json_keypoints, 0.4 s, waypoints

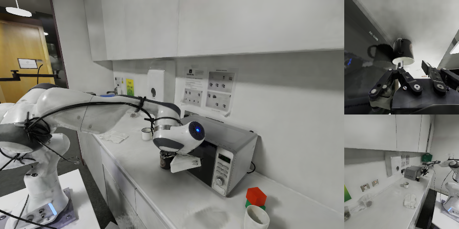R 521 -304 131, 21 66 -72, -95 31 1, 53. Camera 97 -789 571, 64 71 -31, 75 -66 3
{"arm": {"points": [495.6, -382.6, 218.4, 555.5, -315.2, 131.2, 486.3, -292.6, 131.6]}}

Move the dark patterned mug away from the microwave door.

{"arm": {"points": [505.3, -396.5, 214.1, 563.1, -323.9, 129.9, 493.3, -304.4, 129.9]}}
